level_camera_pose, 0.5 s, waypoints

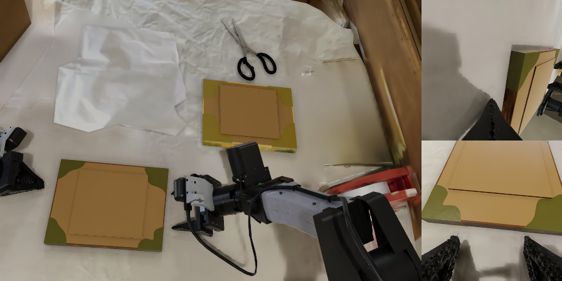R 64 838 253, -79 61 -3, -5 -1 100, 71. L -221 846 298, 72 69 8, 68 -73 5, 0. Camera 857, 14 89 44, 99 -16 0
R516710313421561497495499600071 L445711324572569508568427505000

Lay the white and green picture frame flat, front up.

R515710313421562497495499600070 L448711324576564506564424504000
